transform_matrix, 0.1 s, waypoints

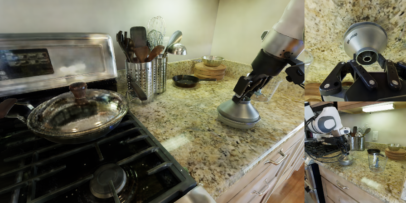R 458 25 90, 32 0 -95, 2 100 1, 56. Camera 202 511 317, 78 -42 -46, -48 -88 -1
matrix: -0.947 0.022 0.321 0.458 0.023 1.000 -0.001 0.025 -0.321 0.006 -0.947 0.090; gripper: 0.056

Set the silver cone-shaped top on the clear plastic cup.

matrix: -0.942 -0.002 0.335 0.470 0.000 1.000 0.006 -0.006 -0.335 0.006 -0.942 0.159; gripper: 0.016
